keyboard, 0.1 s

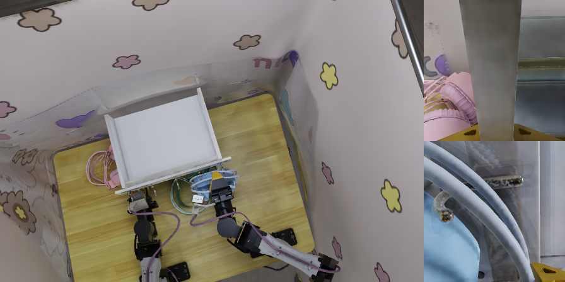R 13 1099 85, -26 7 96, 9 -99 10, 36. L -270 1257 55, -29 19 94, 95 -1 30, 12. Camera 1442, 0 98 18, 100 0 0

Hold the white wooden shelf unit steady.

R> a1 f5 x36 L> x12
